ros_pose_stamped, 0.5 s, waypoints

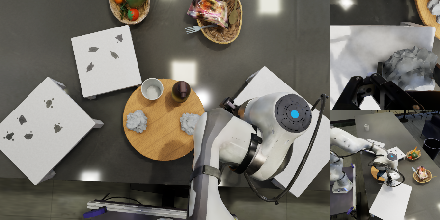R 480 -191 158, 2 1 -100, 60 80 2, 76. Camera 425 20 899, 8 2 -100, 8 -100 -1
pose: {position: {x: 0.4798, y: -0.1910, z: 0.1576}, orientation: {x: 0.315, y: 0.949, z: 0.009, w: 0.010}}
gripper: {position: 0.0760}

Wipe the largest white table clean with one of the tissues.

pose: {position: {x: 0.4618, y: -0.2181, z: 0.1486}, orientation: {x: 0.318, y: 0.948, z: -0.001, w: -0.001}}
gripper: {position: 0.0365}
